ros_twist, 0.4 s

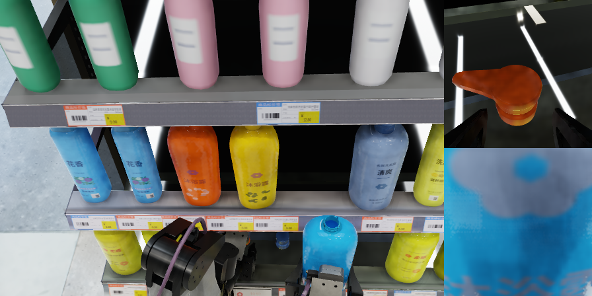R 210 -88 222, 99 -16 0, -16 -99 2, 84. L 375 90 12, 87 -24 -43, -26 -96 0, 51. Camera -246 5 1077, 66 11 -74, 7 -99 -8

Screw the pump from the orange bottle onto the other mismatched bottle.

right_twist: {linear: {x: 0.000, y: 0.000, z: 0.000}, angular: {x: 0.00, y: 0.00, z: 0.00}}
right_gripper: {position: 0.044}
left_twist: {linear: {x: -0.107, y: -0.069, z: 0.038}, angular: {x: -0.02, y: -0.05, z: -0.08}}
left_gripper: {position: 0.052}
